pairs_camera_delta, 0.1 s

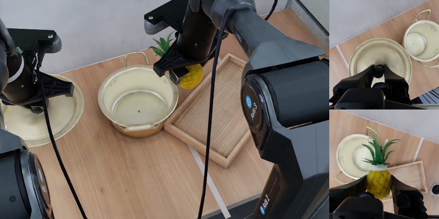R 41 -77 782, -13 46 88, 78 -50 38, 52. L -233 -14 722, 2 34 94, 100 5 -4, 25. Camera 725, 0 -58 -81

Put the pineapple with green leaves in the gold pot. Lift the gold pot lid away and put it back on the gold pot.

R: position x=-28 y=+6 z=-10 rotation rx=+0.3 ry=+2.2 rz=+2.2 grip=-41 | L: position x=-21 y=+9 z=-7 rotation rx=+0.6 ry=-0.7 rz=-1.3 grip=-25
